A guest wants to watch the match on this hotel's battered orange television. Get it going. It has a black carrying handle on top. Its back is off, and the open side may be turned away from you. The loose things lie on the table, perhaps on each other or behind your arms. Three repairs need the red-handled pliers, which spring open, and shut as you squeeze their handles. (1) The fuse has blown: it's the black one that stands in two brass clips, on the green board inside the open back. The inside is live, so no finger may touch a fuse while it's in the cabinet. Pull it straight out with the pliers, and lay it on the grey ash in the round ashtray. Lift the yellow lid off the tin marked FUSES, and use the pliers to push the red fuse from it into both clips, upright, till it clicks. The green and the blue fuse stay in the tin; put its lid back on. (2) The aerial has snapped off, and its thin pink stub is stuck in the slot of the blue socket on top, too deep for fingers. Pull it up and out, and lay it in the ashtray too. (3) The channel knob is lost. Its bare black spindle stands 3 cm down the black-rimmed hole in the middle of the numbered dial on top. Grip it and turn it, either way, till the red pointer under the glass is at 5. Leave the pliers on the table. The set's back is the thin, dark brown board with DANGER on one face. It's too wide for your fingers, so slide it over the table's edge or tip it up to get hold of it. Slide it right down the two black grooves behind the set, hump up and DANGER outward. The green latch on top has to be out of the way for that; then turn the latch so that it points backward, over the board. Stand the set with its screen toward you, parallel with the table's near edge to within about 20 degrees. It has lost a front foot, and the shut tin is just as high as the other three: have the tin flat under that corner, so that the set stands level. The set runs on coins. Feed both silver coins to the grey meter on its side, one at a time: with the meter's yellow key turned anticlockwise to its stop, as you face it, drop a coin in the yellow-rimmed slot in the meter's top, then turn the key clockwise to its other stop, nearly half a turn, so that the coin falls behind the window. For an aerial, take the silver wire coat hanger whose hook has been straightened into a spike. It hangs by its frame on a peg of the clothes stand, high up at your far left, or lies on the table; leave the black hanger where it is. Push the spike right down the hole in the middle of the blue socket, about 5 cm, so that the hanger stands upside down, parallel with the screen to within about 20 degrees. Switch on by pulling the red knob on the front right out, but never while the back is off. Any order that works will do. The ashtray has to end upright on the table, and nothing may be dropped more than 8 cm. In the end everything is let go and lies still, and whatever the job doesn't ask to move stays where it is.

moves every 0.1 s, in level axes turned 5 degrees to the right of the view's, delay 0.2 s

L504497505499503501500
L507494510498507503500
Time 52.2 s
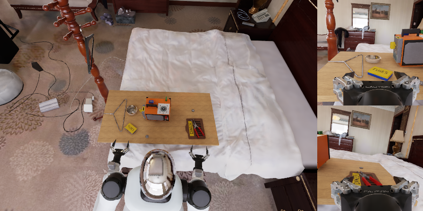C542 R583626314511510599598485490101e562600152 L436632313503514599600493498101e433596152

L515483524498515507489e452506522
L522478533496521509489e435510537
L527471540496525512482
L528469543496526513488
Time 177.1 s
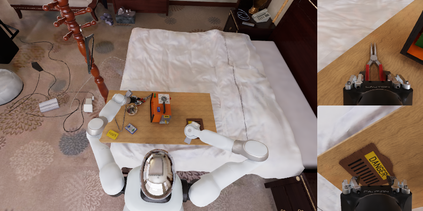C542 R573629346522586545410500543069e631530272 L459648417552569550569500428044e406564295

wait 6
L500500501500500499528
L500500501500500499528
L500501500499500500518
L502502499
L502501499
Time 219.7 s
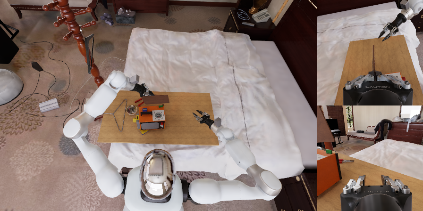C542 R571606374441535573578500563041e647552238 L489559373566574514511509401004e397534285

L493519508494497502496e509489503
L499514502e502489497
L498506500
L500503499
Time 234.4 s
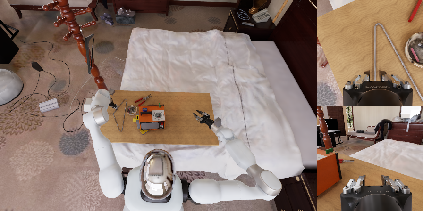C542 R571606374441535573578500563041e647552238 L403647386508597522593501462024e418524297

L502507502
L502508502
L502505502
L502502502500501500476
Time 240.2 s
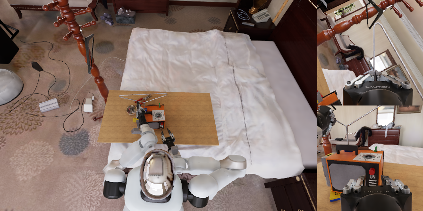C542 R514612333466527590594501535041e630585268 L461574366463491593544410508004e431634250

L500504500
L500508500
L500510500e509506488
L500510500e511507487
L499512500
L499511500
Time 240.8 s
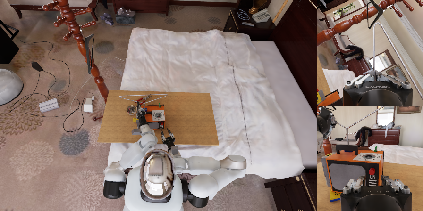C542 R514612333466527590594501535041e630585268 L461577366464490593544411508005e432635247

L500513500
L500514500
L501514500e504503489
L501512500e505504490
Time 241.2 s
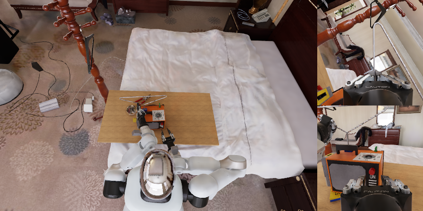C542 R514612333466527590594501535041e630585268 L460582366463491592543410508005e433636243

L499510500
L499505500
L500505500
L500508500
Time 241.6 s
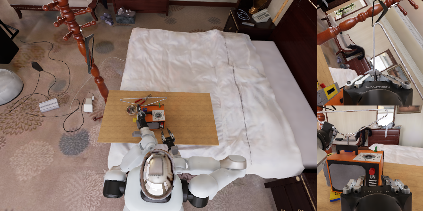C542 R514612333466527590594501535041e630585268 L461585366463490593544410508004e433637240

L500509500
L500509500
L500506500
L500504500e505502497
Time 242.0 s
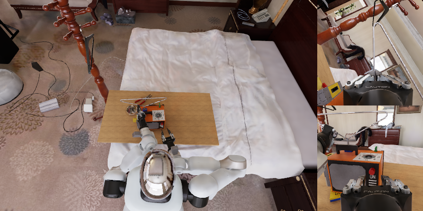C542 R514612333466527590594501535041e630585268 L461588366463490592544410508004e433637239

L501503500e505502497
L500502500
hold
hold
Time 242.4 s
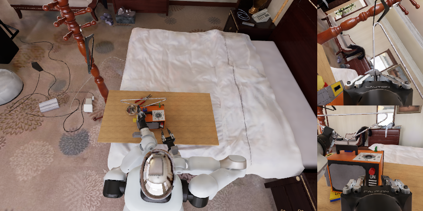C542 R514612333466527590594501535041e629585268 L461588366463490593544410508004e433637238

R498501505 L500501501499500500514
R496502509 L500500501499500500507
R491505520500499500492 L500500500500500500515
R488508528500499500492 L500499500500500500509
R491506528501500500493e490510507 L502500495500500500507
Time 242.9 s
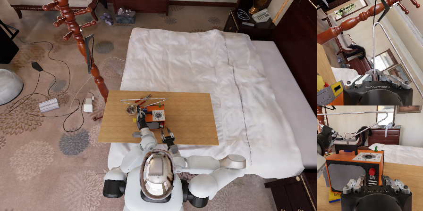C542 R512613337465527590593501536039e628586270 L461588366463491593544411509014e434637238

R493505522e491511504 L504501491
R497504511500501500467 L509502480
R499501504500501500467 L513503472
R500500498499500500479 L515504468e511505473
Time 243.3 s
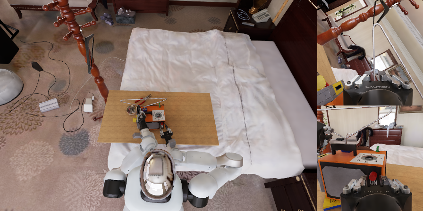C542 R509615346465526590593500536021e626588272 L462588362463490592545411509021e435638235

R501500496499500500481 L515504468
R501500494500500500481 L511503477
R501500493500500500481 L508503486
R501500493 L503501493
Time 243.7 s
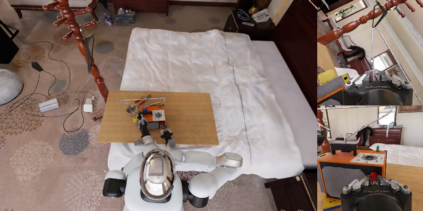C542 R509615345465527590593500536020e625588272 L467590351463491593544411509021e437639226

R501500493 L502501497
R500500496
R500500498
R500500498
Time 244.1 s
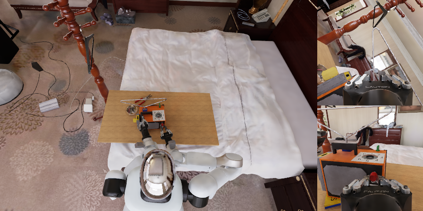C542 R510616343465527590593500536020e626588271 L467590349463491593544411509021e438639224

R499500498
R499499498
R499499498
R499499498
R499499498
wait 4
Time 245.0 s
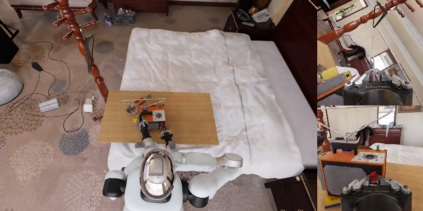C542 R510616343465527590593500536020e626588271 L467590349463491593544411509021e438639224

R499500499500500500521
R499500499500500500521
R500500500500500500517
R502502502500500500505
R502502502
R502502502
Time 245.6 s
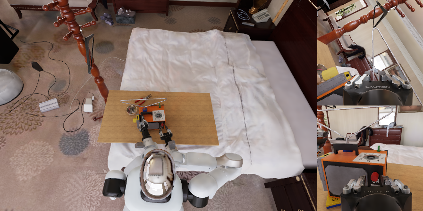C542 R509615342464527590593501537039e626588271 L467590349463491593544411509021e438639224

R502502502
R506499493
R509497484
R510497479
R509496478
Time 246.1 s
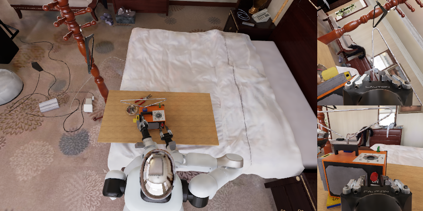C542 R511614339465526590593501537039e627588270 L467590349463491593544411509021e438639224

R506499487e505504489
R502502496e501505493
R503502502
R502501502
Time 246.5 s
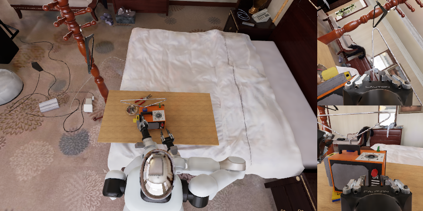C542 R512613333464527590593501537039e629588266 L467590349463491593544411509021e438639224

R502501502
R502502502
R502502502
R502502502
R502502502
R502502502
R502501502
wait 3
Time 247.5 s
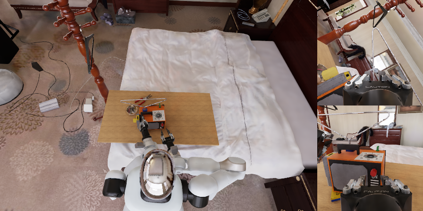C542 R513613333465527590593501536039e630588266 L468590349463491593544411509021e438639224

hold
hold
hold
hold
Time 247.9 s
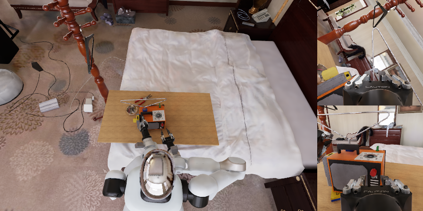C542 R513613333465527590593501536039e630588266 L468590349463491593544411509021e438639224

hold
hold
hold
hold
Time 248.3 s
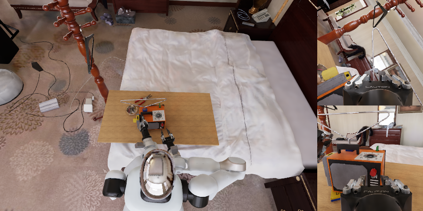C542 R513613333465527590593501536039e630588266 L468590349463491593544411509021e438639224

hold
hold
hold
hold
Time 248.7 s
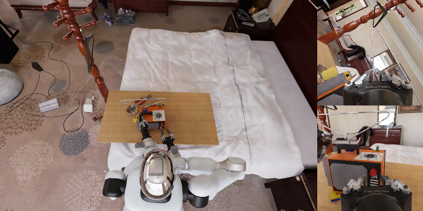C542 R513613333465527590593501536039e630588266 L468590349463491593544411509021e438639224

done
